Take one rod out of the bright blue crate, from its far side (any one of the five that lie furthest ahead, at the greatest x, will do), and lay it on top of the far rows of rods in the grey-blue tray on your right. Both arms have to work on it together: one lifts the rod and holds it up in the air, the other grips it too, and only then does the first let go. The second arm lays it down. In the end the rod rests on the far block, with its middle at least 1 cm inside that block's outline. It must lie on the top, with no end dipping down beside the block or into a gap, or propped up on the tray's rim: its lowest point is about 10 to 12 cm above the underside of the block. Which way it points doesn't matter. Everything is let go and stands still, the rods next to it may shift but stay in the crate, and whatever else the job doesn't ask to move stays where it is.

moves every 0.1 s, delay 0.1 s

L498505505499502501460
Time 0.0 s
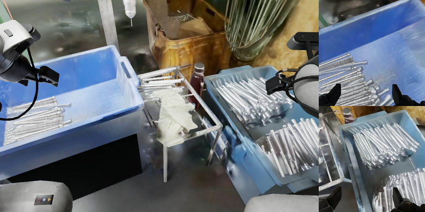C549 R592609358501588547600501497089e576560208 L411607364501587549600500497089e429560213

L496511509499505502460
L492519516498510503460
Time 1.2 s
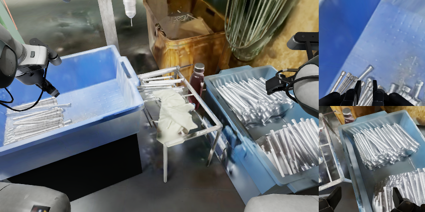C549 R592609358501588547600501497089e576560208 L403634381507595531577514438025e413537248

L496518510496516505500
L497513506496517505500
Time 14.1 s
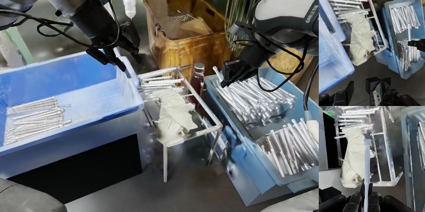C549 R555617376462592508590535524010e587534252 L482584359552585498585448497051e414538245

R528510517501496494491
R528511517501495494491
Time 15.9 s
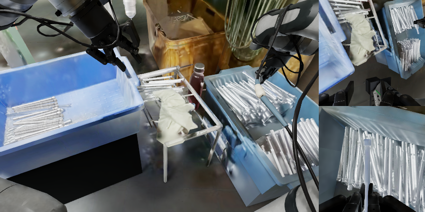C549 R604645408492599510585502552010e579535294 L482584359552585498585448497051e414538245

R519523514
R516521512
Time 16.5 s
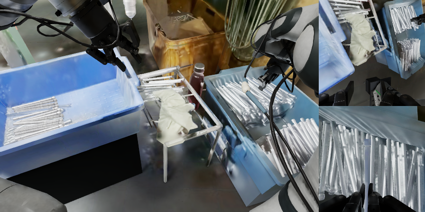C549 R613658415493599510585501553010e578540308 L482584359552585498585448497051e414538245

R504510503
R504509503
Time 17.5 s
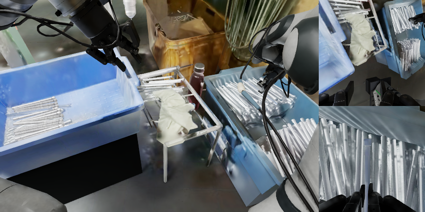C549 R615667417493599510585501553010e578544314 L482584359552585498585448497051e414538245

R502504501
hold
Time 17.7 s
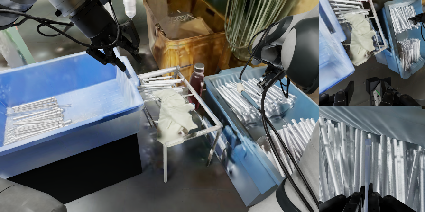C549 R616668417493599510585501553010e578544315 L482584359552585498585448497051e414538245

hold
hold
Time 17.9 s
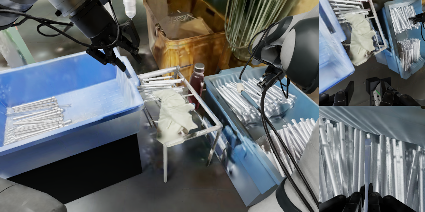C549 R616668417493599510585501553010e578544315 L482584359552585498585448497051e414538245

hold
R500500499500500500526
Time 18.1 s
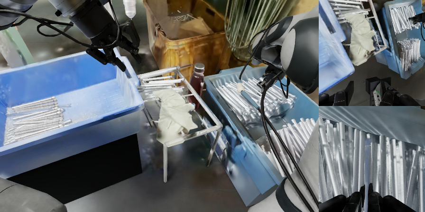C549 R616668417493599510585501553010e578544315 L482584359552585498585448497051e414538245

R499500499500500500526
R499495499500500499524
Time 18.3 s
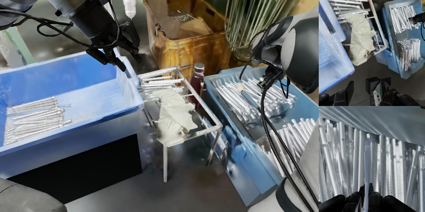C549 R616668417493599510585501553016e578544315 L482584359552585498585448497051e414538245

R500490499500500499515
R501479496500500500505
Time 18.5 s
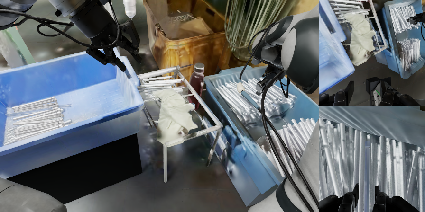C549 R616667417493599510585500553033e578544314 L482584359552585498585448497051e414538245

R503473494
R506463490
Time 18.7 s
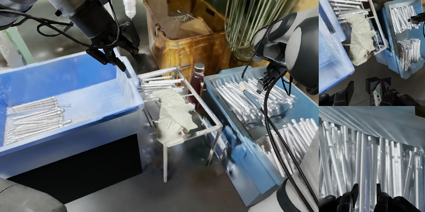C549 R616660417493599511585501553036e579542311 L482584359552585498585448497051e414538245

R507459488
R507466487
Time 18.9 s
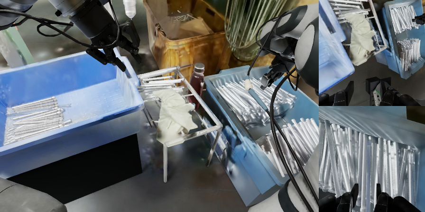C549 R617654415493599511585501553036e580540307 L482584359552585498585448497051e414538245

R506476489
R503492494
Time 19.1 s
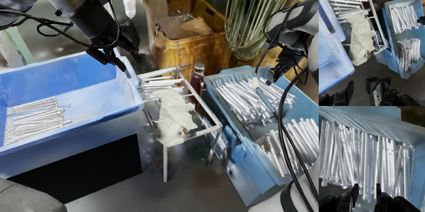C549 R619645412492599510585501553036e581538302 L482584359552585498585448497051e414538245

R501499498
R500502499
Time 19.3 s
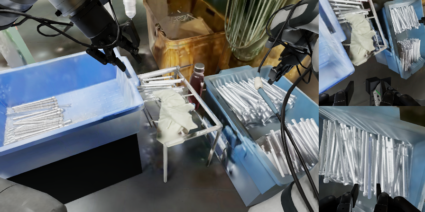C549 R619645412492599510585501553036e581537301 L482584359552585498585448497051e414538245

hold
hold
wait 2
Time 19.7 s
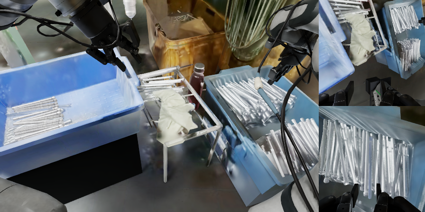C549 R619645412493599510585501553036e581537301 L482584359552585498585448497051e414538245

hold
hold
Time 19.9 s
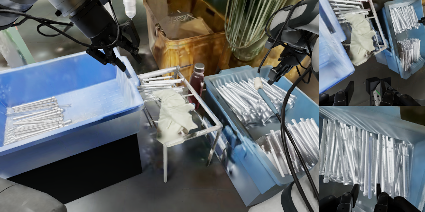C549 R619645412493599510585501553036e581537301 L482584359552585498585448497051e414538245

hold
hold
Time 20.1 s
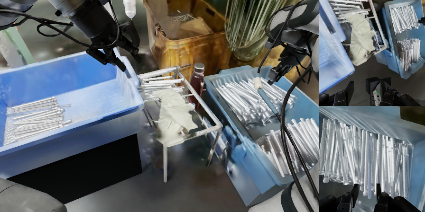C549 R619645412493599510585501553036e581537301 L482584359552585498585448497051e414538245

hold
hold
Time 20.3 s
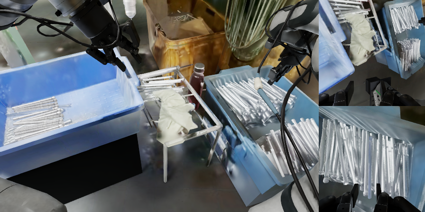C549 R619645412493599510585501553036e581537301 L482584359552585498585448497051e414538245

hold
hold
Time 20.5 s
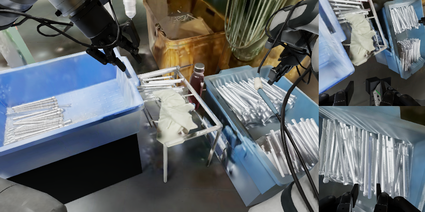C549 R619645412493599510585501553036e581537301 L482584359552585498585448497051e414538245

done
